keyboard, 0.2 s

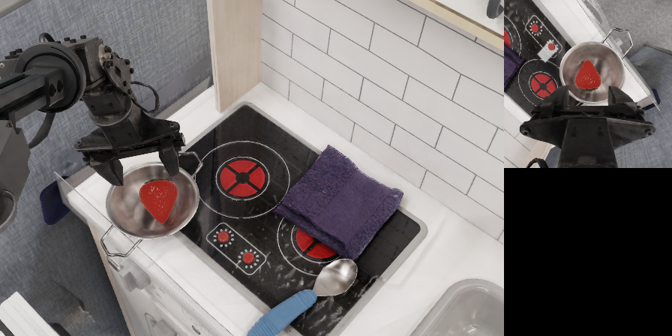R -110 528 387, 17 98 5, -98 18 -10, 52. Camera 606, 0 81 59, 100 0 0

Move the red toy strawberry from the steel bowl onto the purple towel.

> f1 x1
